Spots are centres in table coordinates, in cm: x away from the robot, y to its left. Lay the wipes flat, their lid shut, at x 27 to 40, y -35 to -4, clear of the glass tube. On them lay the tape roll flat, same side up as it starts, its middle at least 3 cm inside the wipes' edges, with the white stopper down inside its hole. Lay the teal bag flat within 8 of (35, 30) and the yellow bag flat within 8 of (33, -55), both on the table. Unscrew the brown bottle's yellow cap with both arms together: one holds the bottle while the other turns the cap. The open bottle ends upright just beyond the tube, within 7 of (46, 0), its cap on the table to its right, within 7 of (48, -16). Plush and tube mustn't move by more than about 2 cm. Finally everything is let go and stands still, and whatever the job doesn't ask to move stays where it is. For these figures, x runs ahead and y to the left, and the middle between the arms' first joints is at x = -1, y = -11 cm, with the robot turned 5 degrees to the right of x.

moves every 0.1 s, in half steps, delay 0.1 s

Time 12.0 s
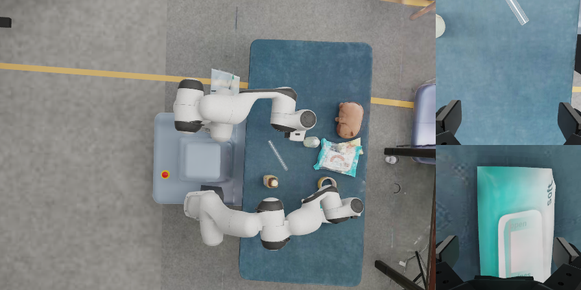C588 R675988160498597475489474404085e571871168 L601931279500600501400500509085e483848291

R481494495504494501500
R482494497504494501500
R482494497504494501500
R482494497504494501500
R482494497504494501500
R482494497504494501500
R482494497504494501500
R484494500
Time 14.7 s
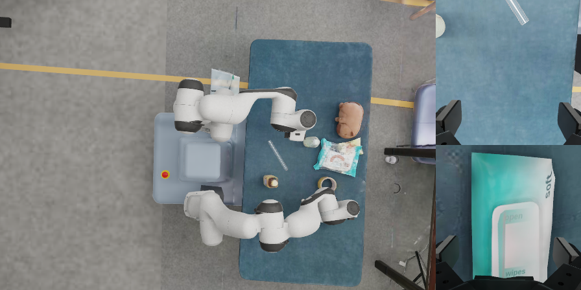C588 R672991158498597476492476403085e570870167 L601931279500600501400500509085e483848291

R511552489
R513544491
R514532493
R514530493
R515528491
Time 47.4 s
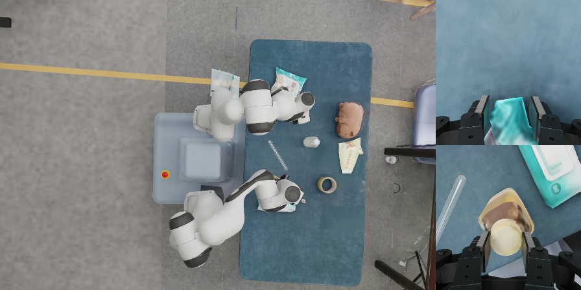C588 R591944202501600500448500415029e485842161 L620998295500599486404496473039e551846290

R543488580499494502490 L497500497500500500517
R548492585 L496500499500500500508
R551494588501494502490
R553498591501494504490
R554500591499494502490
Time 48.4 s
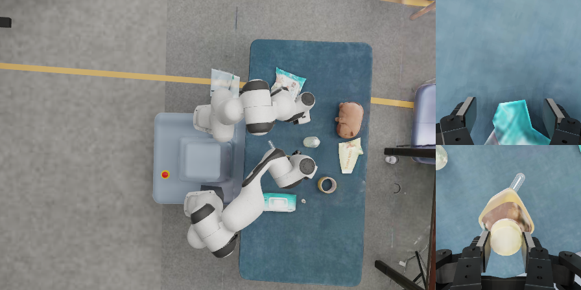C588 R606941232501600500454500411029e510840170 L621996295501599486404497474059e550845290

R555530589501494502490 L486414505472500497500
R549530579 L482428504468502496500
R548534577 L481432495460504494507
R545536572502496501490 L481432485453504492507
R538540560 L480432468447506490510
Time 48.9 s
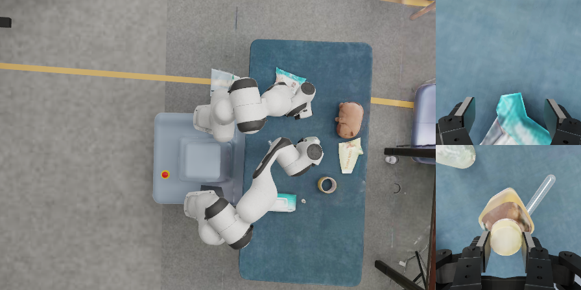C588 R614946247500600499457499410029e525843177 L621984294505595468403496475066e539842291

R531542547502496501490 L480434458443506487505
R521540530 L480436449444506485508
R514538518 L481438447442506485500
R510532511 L479440445442506485508
R507528506 L479440447443506483505
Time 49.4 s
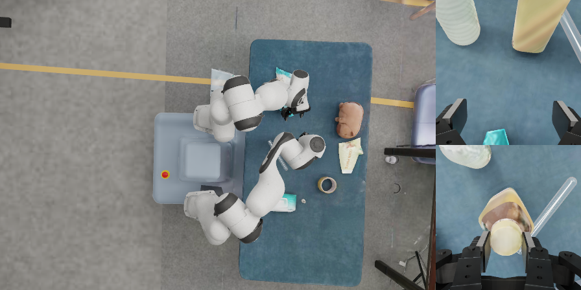C588 R618953253499600499458499409029e533846181 L618975286511578438402497478077e535841293

R505516505 L481438447443506483508
R503508505 L479440447443504483500
R501506502 L483472438458504487500
R501506502 L488506427473502493500
R501506502 L492522430486504498500
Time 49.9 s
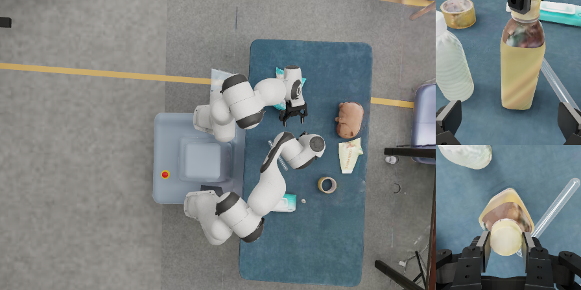C588 R618955253499600499458499409029e534846181 L617968277517557420402501480085e536841295

R501506502 L495534418492504500500
R499506502 L499538419496504501500
R500506500 L502540424
R500506500 L497528448
R501506498 L499524456
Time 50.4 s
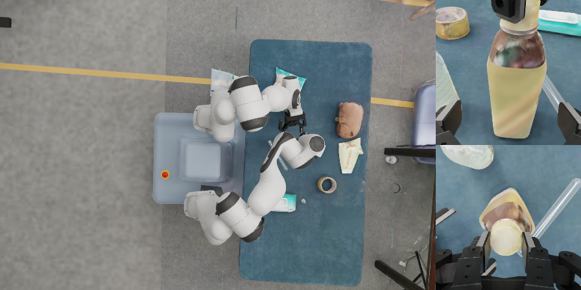C588 R618955253500600500458500409029e534846181 L617975263517554417402500480085e542843293

R499506498 L501520465
R499506498 L503518466
R499506498 L503516466
R499506498 L503510474
R499506498 L504508478
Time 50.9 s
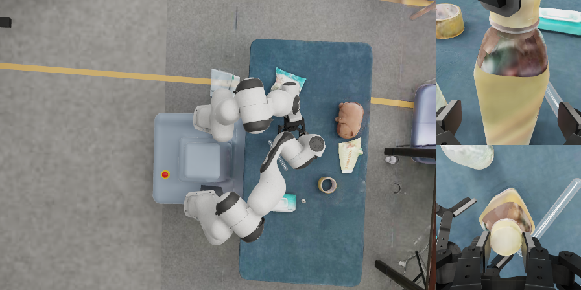C588 R618955253500600500458500409029e535846181 L617979257517554417402500480085e546844291

R499506498 L507506481
R499506498 L508506479
R499506498 L508508477
R499506498 L509508475
R499506498 L508506479
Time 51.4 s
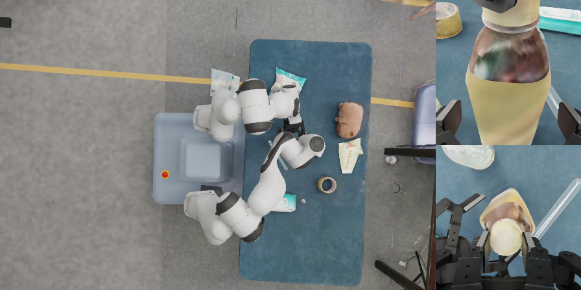C588 R618955254500600500458500409029e535846181 L618981254517554417402500480085e548845290

R499506498 L506502485
R497506497 L507500489
R497506497 L506498493
R497506497 L506496493
R497506497 L506496493
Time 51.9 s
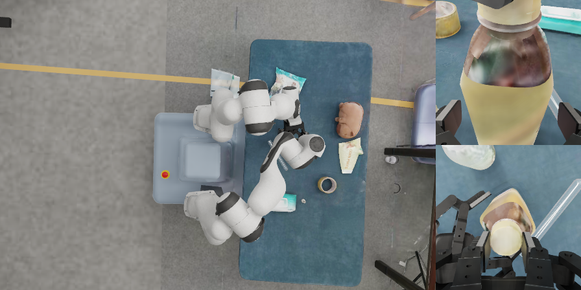C588 R619955254500600500458501409029e535846181 L618982253516554417402500480085e550845289

R497506497 L506496493
R497506497 L506496493
R497506497 L506496493
R497506497 L506496493
R497506497 L504496493
R497506497 L502496494
R497506497 L499498496
R497506497
R497506497
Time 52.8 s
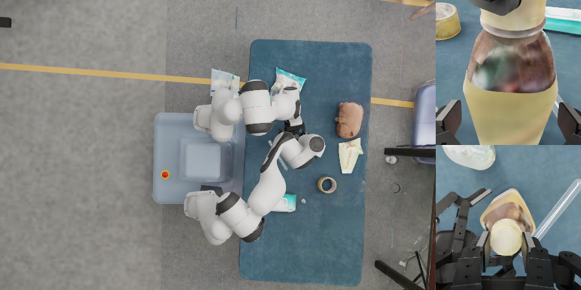C588 R619955254500600500458501409029e535846181 L619982252516554417402500481085e550845289

R497506497
R497506497 L501496498498502499460
R497506497 L501496498498502499460
R497506497 L501496498498500499460
R497506497 L499498498498500501460
R497506497 L499498498498500501460
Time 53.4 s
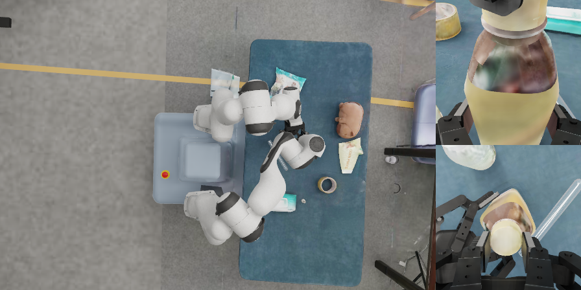C588 R619955254501600501458501409029e535846181 L619982252516554417402500481058e550845289

R495506497 L499498498498500499460
R495506497 L499498498498500499460
R495506497 L499498498498500499460
R495506497
R495506497
R495506497
R495506497
R495502497
R495500497
R495500497499484502490
R495500495498466501490
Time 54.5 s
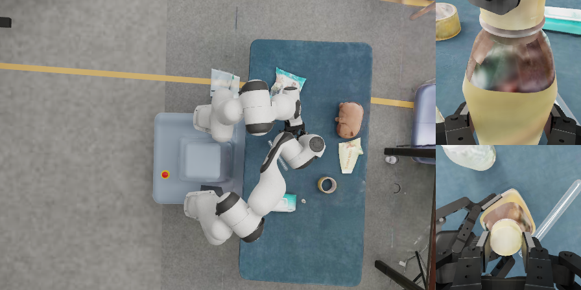C588 R619955254501600501459501409029e535846181 L619982252516554417402500481054e550845289

R493500494498450501490
R493500494498440501490
R493500494498434501490
R494500492499432502490
R494500492499432502490
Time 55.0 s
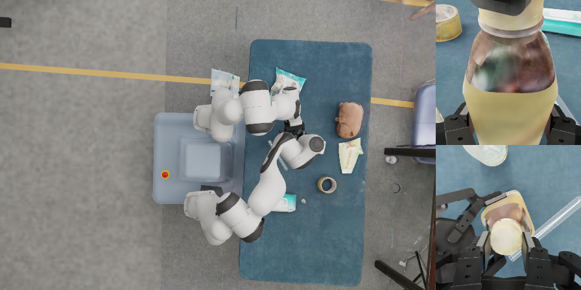C588 R619955253501600500487501401029e535846181 L619982252517553417402500480053e550845289

R494500492499432502490
R494500490498434501490
R494500490498434501490
R494500490498434501490
R495500488498434501490
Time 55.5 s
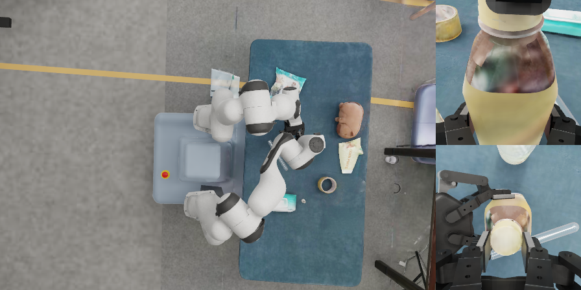C588 R619955253501600501525501403029e535846180 L619982252517553417402501481053e550845289

R495500488498434501490
R497500489498436501490
R497498489498436501490
R497498487498436501490
R497496487498436501490
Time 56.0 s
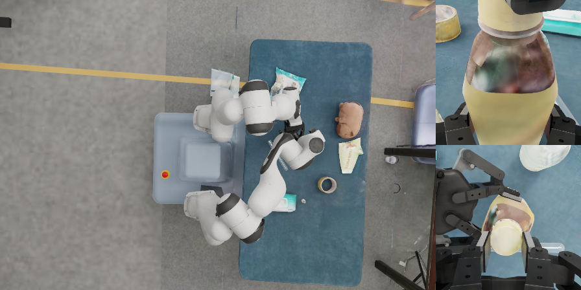C588 R619955253501600501558500419029e535846180 L619982252516553417402501481053e550845289

R499496487498436501490
R499494487498436501490
R499492487498436501490
R501490488498436501490
R501490488496436501490
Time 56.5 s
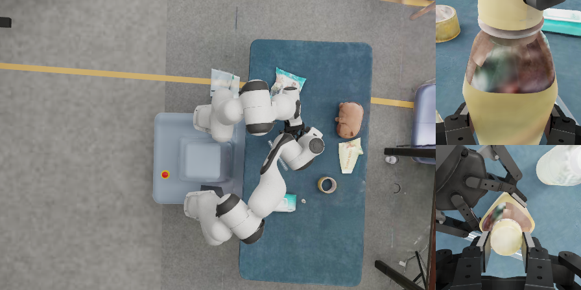C588 R619954253501600502584500445029e535846179 L619982252516553417402501481053e550846289

R502490486495436503490
R502490486495436503490
R502490486495434503490
R502490486495434503490
R504488486495436503490
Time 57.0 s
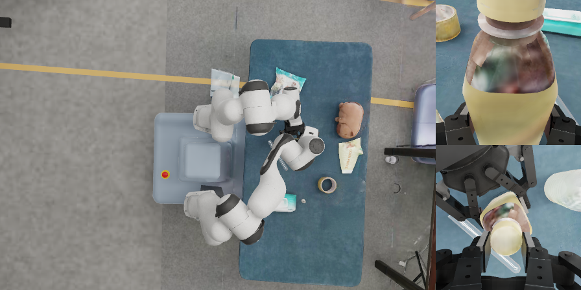C588 R619954253502600502598499480029e534846179 L619982252516553417402500481053e550846289

R504486486495436503490
R504484486495436503490
R504478486495436503490
R506474487495440505490
R505468489495444505490
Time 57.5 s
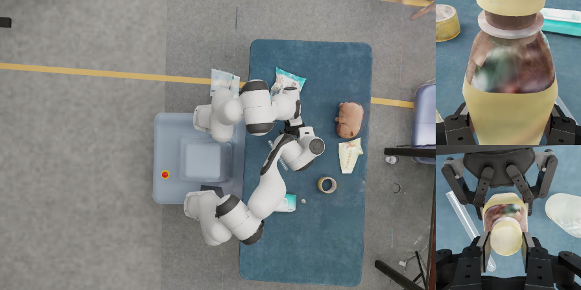C588 R619953253502600502599498513029e534846179 L619982252516553417402500481053e550845289

R505464489495452505490
R505462489495460505490
R505460489495464503490
R505464489495474503490
R505466489495482503490
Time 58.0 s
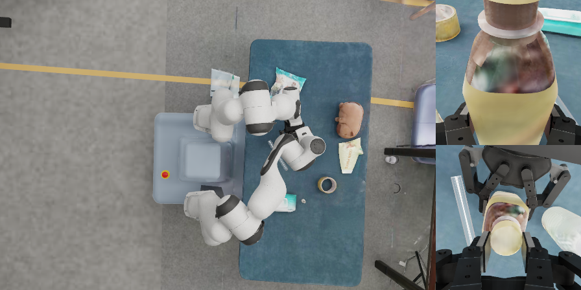C588 R620952253501600502592498538029e534846178 L619982252516553417402500481053e550845289

R505468489495490503490
R503468488495492503490
R503468488495494503490
R505468489495494503490
R505468489495494503490
R505468489495494503490
R505468489495494503490
R505468489495494503490
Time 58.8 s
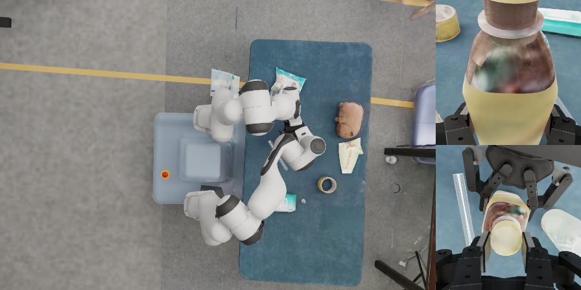C588 R620951253501600502591498541029e534846178 L618981252516553417402500481053e550845289

R505472489495496503490
R503480488
R494494490 L504498501
R487504493 L506498502
R485508494 L506498502
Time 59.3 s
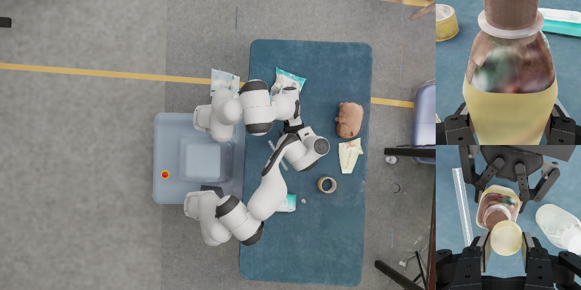C588 R622947252502600501591498542029e534846178 L618981252516553417402500481053e550845289

R485508496 L506500502
R486508496 L506500502
R490506499 L506500502
R491506502 L506500502
R491506502 L506500502
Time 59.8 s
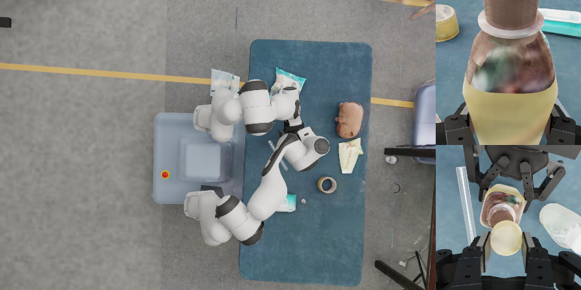C588 R621947251500600500591500542029e534845178 L618981252516553417402500481053e549845289

R491506502 L506500502
R491506502 L506500502
R492492500 L506500502500500500531
R492480498 L506500502500500500531
R498478485 L504500501500500500531
R505480474502502501490 L502502501499500502524
R511488459502504501490 L499506502499500502515
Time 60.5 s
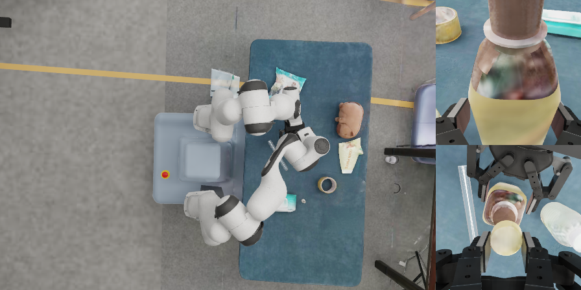C588 R621946250500600499590500543029e533845178 L619980252517553417402501481075e549845289

R516496448502506501490 L498508501499500504505
R516506440503508503490 L492498523
R513514437503508503490 L487484542
R510522440503508503490 L483468566
R506528446504508501490 L478456577
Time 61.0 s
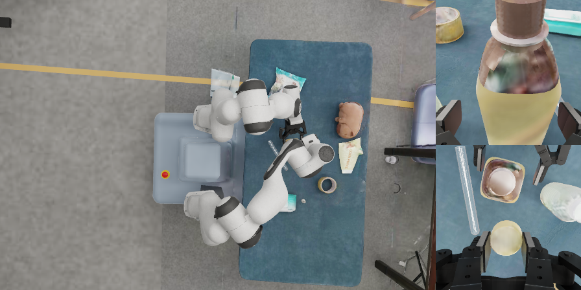C588 R626945241500600498592501540029e533845176 L619979255517554417402502481085e547844290

R505528458504508499490 L475456572
R507538458505508497490 L472450565
R509550457507510498490 L470444560
R512554456507510498490 L470446550497502505500
R514568454505510497490 L471444546
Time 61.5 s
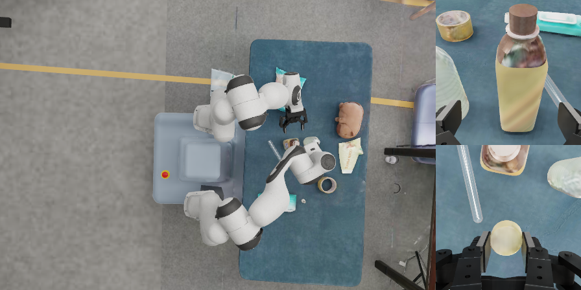C588 R628951231499600498593502536029e534845174 L618969270517554417402502481085e538842294

R518580457505510497490 L473444540
R520590458505510497490 L473444538
R516574471505508497490 L479462525
R517578474505508497490 L482480514
R519582474503510497490 L485496502498502506500
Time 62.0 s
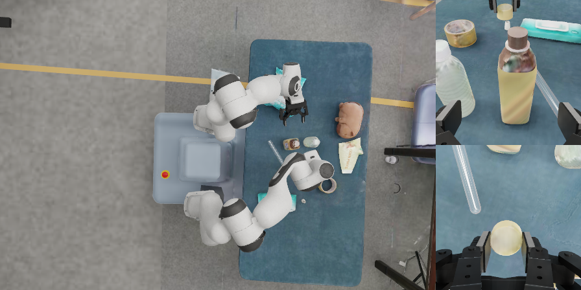C588 R630962223499600499595502531029e537846173 L615958278518553417402503481085e527840295

R521592468503512497490 L485508496498502506500
R517576476503510497490 L485512494498502508500
R517582476503512497490 L487512494498502508500
R519586476503514497490 L487512494498502508500
R519590474503516497490 L487512494498502506500
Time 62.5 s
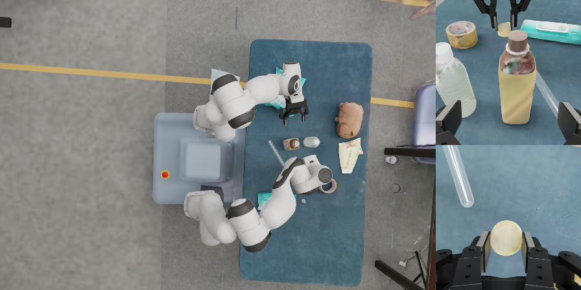C588 R633976216499600499596502527029e545849172 L615957279518553417402503480085e526840295

R519596474503516497490 L487512494498502506500
R519592476503514497490 L487512494498502506500
R515578483503512497490 L487512494498502506500
R513566489503512497490 L487512494498502506500
R512556495503512497490 L489510495498502506500
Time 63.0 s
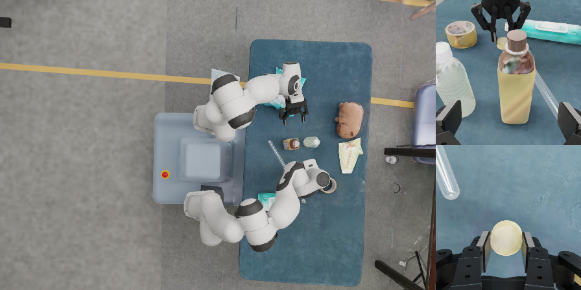C588 R635989211498600499597502523029e552854171 L614957279517553417402502481085e526840295

R511548499501510496490 L493508496
R510542501501508496490 L498506499
R509538504501508496490 L500504500
R511536507503508495490 L502504501
R511530507503508495490 L502504501
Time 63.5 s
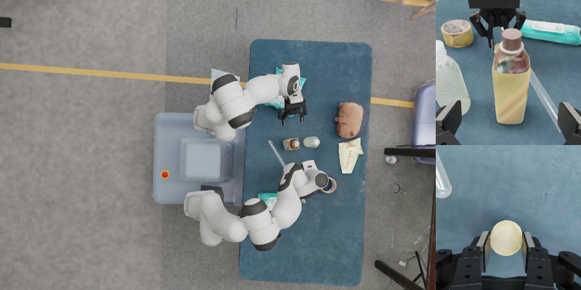C588 R635995210498600499598502521029e556856171 L613958278517553417402501481085e526840295

R511530507501506496490 L502504501
R509532506501506496490 L502504501
R510532509501506496490 L502504501
R510528509501506496490 L502504501
R510524509501506496490 L502504501
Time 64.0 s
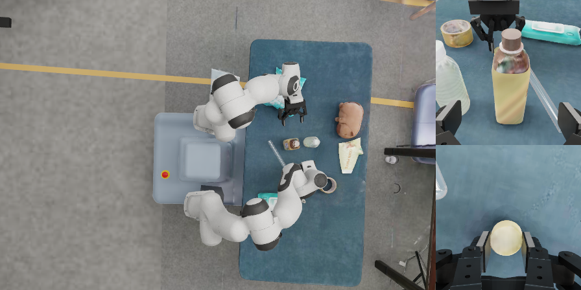C588 R634998209498600499598502521029e557858171 L613958278516553417402500481085e526840295

R512518509501506496490 L502504501
R514516510502506494490 L504502501
R514514510502506494490 L504500501
R512514509502506494490 L504498501
R510514509503506497490 L506498502
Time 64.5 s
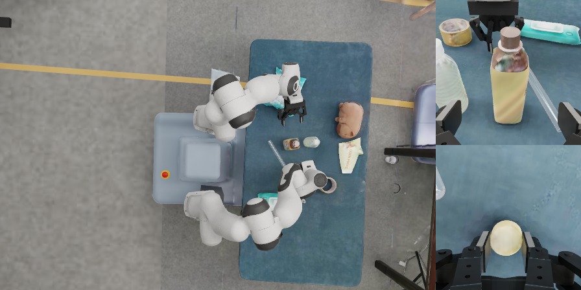C588 R635998209498600499598502521029e558858171 L613959278516553417402500481085e526840295

R510514509503506497490 L506498502
R510514509503506497490 L506498502
R510514509503506497490 L506498502
R510514509503506497490 L506498502
R508514508501506498490 L504498501
R505512505
R503508505
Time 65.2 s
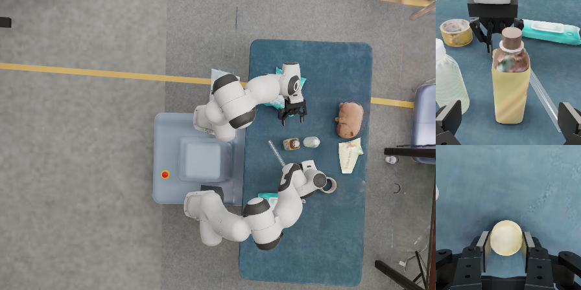C588 R636999210499600500598501518029e559859171 L614958278516553417402500481085e527840295

R503502503
R504500501
R504498501
hold
hold
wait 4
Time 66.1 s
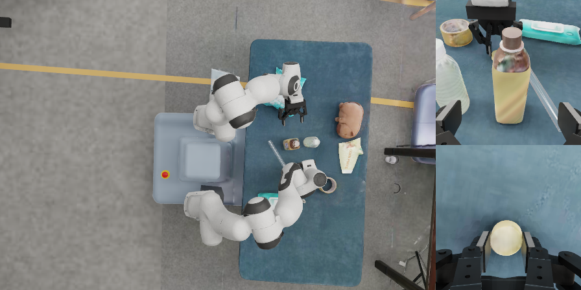C588 R636999211499600500598501518029e559859172 L614958278516553417402500481085e527840295

hold
hold
R500500500500500500523
R500500500500500500523
R500500500500500500523
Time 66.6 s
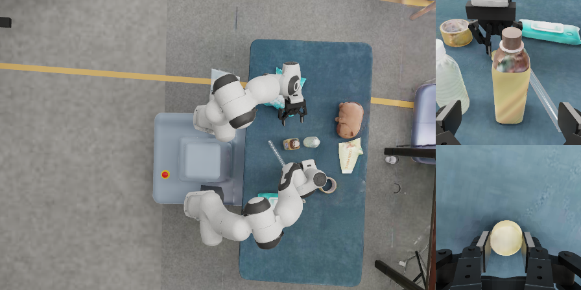C588 R636999211500600500598501518038e559859172 L614958278516553417402500481085e527840295

R500498500500500500513
hold
hold
R500460494500504500500
R499422487500508500500
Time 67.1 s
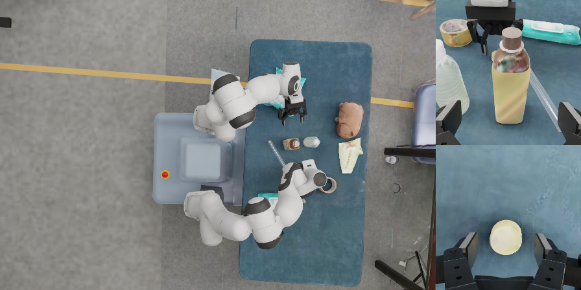C588 R636999211500600500598500518052e559859172 L614958278516553417402500481085e527840295

R499416458500518500500
R494418430501524502500
R488432406501530504500
R481456393501532504500
R475472390500532506500
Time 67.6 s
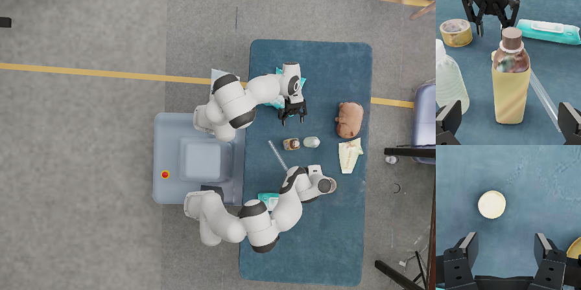C588 R641990202502600500600498506052e554855169 L614958278516553417402500481085e527840295

R472480393500532506500
R472484424500524506500
R473484431501524504495
R473482437501522504495
R473482437503522505500
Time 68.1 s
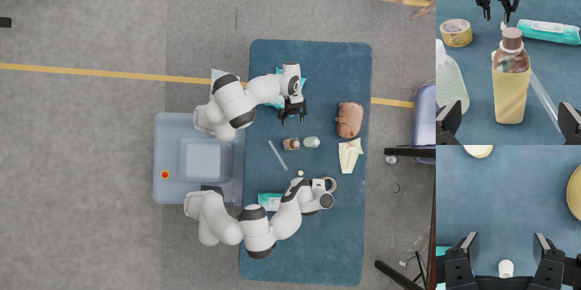C588 R642988185502600499599498489048e552853165 L614958278516553417402500481085e527840295

R475482438503520505500
R475482454503516505500
R474484464501514504500
R474484472501512504500
R473484476503510505500
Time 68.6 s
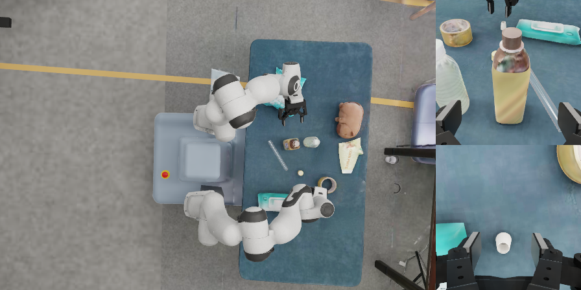C588 R642988176502600499598498479047e551852162 L614958278516553417402500481085e527840295

R471484476503510505500
R472484474503508505500
R472484474503508505500
R473484476503508505500
R472484480503508505500
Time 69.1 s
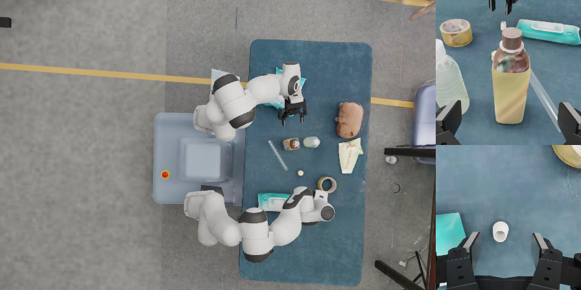C588 R643987172502600499597498475047e551852161 L614958278516553417402500481085e527840295

R473484487501506504500
R471486492
R470486496
R471486499
R471486499
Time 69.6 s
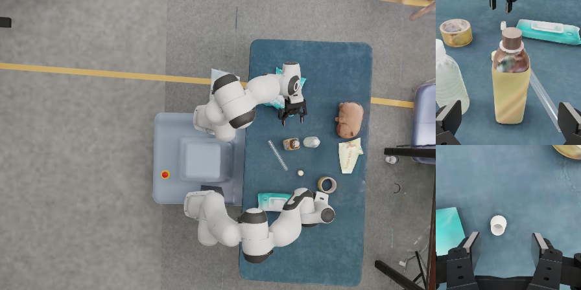C588 R643987170502600499596498472047e550852161 L614958278516553417402500481085e527840295

R471486499
R471486499
R471486499
R473486499
R482488499
R490492499
R496498501
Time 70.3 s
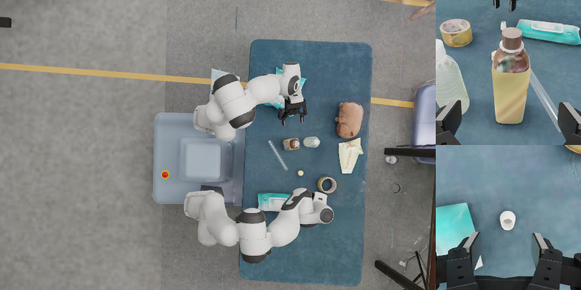C588 R640986170500600499596499471047e548851161 L614958278516553417402500481085e527840295

hold
hold
hold
hold
R505530505
R510556509
